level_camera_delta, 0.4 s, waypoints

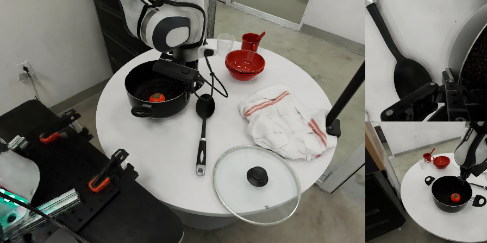R 3 549 592, 0 100 -1, -85 0 52, 4. Camera 628, -1 76 65, 100 2 0

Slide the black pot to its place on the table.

R496500504501501500496
